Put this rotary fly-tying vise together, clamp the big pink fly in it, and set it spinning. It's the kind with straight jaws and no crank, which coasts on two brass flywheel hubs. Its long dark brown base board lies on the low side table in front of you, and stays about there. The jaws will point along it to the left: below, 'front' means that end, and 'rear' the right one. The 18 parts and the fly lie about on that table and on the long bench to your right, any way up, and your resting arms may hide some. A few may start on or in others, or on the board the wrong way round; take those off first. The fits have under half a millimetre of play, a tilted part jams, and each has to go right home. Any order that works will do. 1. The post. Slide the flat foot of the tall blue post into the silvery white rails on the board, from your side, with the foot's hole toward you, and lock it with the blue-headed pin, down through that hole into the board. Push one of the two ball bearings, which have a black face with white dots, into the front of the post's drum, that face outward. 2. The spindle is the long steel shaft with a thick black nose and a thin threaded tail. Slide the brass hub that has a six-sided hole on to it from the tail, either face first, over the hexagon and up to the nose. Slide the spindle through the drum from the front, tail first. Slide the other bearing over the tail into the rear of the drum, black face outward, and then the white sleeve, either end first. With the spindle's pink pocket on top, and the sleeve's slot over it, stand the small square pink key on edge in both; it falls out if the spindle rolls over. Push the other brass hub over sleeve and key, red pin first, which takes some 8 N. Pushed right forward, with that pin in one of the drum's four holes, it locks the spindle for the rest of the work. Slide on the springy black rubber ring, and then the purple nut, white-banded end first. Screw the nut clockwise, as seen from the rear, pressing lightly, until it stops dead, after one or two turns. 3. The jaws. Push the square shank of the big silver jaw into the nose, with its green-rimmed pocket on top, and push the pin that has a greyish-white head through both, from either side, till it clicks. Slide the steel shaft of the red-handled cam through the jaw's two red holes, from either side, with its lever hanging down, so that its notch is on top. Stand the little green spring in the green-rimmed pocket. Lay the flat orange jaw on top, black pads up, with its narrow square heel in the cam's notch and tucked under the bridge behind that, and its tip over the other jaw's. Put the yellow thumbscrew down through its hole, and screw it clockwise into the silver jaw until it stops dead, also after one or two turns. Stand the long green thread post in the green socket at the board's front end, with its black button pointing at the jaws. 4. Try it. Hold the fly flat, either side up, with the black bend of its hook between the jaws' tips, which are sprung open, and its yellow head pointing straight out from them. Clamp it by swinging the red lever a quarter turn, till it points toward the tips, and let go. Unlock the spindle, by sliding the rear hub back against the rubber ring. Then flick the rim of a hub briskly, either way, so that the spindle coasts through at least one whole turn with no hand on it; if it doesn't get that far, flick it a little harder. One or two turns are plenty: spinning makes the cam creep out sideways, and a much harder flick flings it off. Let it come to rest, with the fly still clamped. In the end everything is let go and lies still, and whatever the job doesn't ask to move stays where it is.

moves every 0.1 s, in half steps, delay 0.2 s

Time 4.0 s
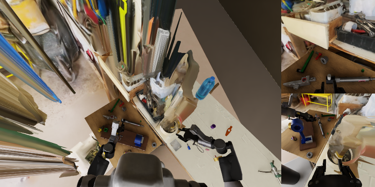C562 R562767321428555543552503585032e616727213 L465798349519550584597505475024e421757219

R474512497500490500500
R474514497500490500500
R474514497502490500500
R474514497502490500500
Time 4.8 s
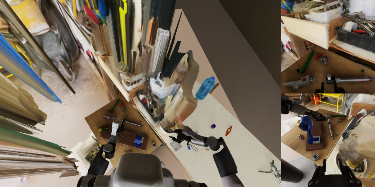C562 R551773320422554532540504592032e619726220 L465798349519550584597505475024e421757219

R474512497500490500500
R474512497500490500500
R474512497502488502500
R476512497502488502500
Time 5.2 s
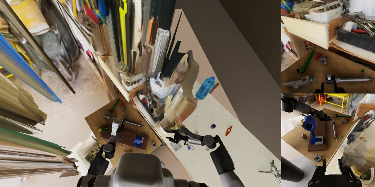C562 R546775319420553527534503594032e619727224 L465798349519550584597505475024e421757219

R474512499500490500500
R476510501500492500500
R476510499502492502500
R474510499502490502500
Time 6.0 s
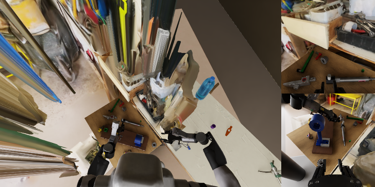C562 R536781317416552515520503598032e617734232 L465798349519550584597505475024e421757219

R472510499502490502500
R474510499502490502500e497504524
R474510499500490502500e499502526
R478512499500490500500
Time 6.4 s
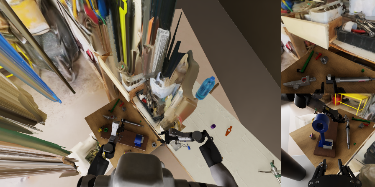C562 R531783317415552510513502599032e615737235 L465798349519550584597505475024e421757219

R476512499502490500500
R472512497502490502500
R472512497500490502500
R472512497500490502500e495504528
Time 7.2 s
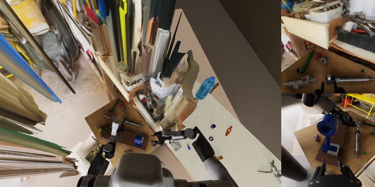C562 R521789315414551498499501600032e612741245 L465798349519550584597505475024e421757219

R472512499502490500500
R472512497502490502500e492502530
R474510497500490502500e496498532
R480512499500490500500
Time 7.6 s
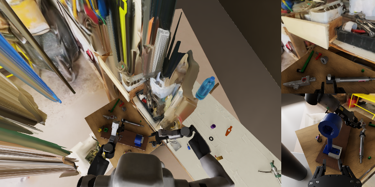C562 R516791314414551492492501600032e609743249 L465798349519550584597505475024e421757219

R480510501502492500500
R480508499500494500500
R482506497500494500500e497496524
R488504499e503490522
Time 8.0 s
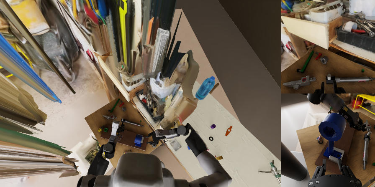C562 R512793314415550487486501599032e607744254 L465798349519550584597505475024e421757219

R492506500502496500500
R492508500
R488508499
R488506499500498500500e501494516
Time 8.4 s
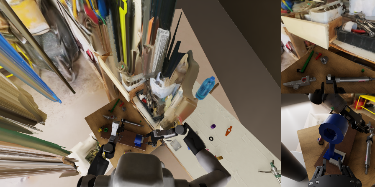C562 R509794314415550485483500599032e607743257 L465798349519550584597505475024e421757219

R490504499e503490518
R496506500
R496506500500498500500
R494504498
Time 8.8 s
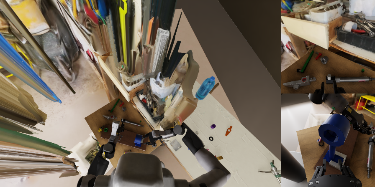C562 R507796313415550484482500598032e606743259 L465798349519550584597505475024e421757219

R490504499
R490504499
R492504498500498500500e501492516
R492504498e503490518
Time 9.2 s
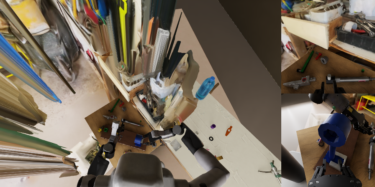C562 R505796313415550484481500598032e606743259 L465798349519550584597505475024e421757219

R496506500
R494506500500498498500
R494506500
R494502500
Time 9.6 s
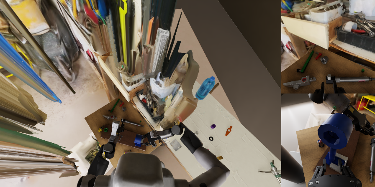C562 R504797313415550483480500598032e606742261 L465798349519550584597505475024e421757219

hold
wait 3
R494504498
R488506499
R486506499
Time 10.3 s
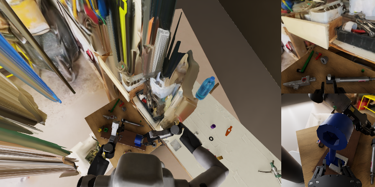C562 R503798313415550482480500598032e605743262 L465798349519550584597505475024e421757219

R486506499
R488506499
R490504499500500502500
R492504500
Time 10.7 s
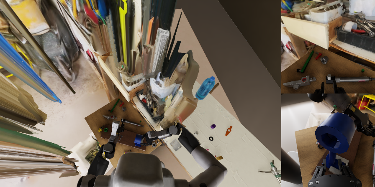C562 R500799312415550482480500598032e604744263 L465798349519550584597505475024e421757219

R492506498
R492504498
R492504496e500496508
R492506496e500496508
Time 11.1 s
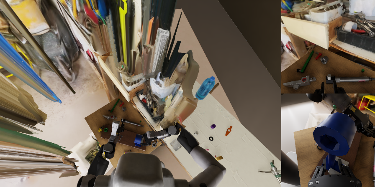C562 R499800312415550482480500598032e603745263 L465798349519550584597505475024e421757219

R494506498
R494504500
R492502498
R492504498
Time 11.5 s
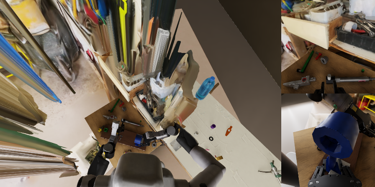C562 R497801312415550482480500598032e602745264 L465798349519550584597505475024e421757219

R492504498
R494504498
R496504498
hold
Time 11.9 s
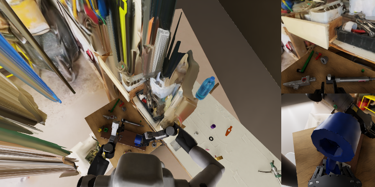C562 R496801312415550482480500598032e602745264 L465798349519550584597505475024e421757219

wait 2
R500500500500500500492
R500500500500500500492
R500500500500500500495
hold
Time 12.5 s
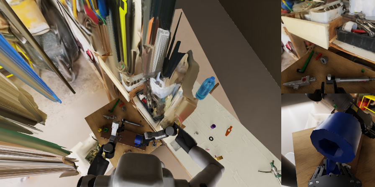C562 R495802312415550482480500598027e601745264 L465798349519550584597505475024e421757219

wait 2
R498500494
R497500490
R497500486
R499502488
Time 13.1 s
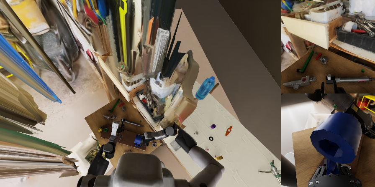C562 R495802311415550482480500598025e601745264 L465798349519550584597505475024e421757219

R499502488
R499502488
R499502488
R499502488
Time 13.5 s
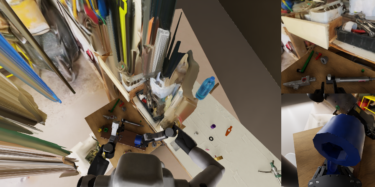C562 R494801310415549483480500598025e602745263 L465798349519550584597505475024e421757219

R499502486
R499502486
R499502484
R499504484
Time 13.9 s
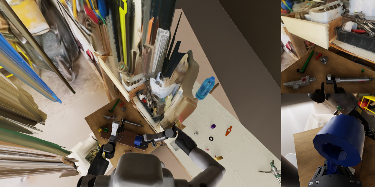C562 R494801309415550483480499598025e602745263 L465798349519550584597505475024e421757219

R499504482
R499504480
R501502486
R501502488
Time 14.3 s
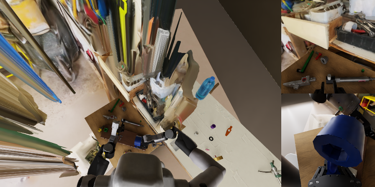C562 R493801307415550484480499598025e603745262 L465798349519550584597505475024e421757219

R502502494
R502502496
R502502496
R502502496
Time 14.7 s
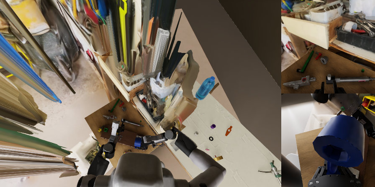C562 R493801306415550483480499598025e603745261 L465798349519550584597505475024e421757219

R502502496
hold
hold
hold
hold
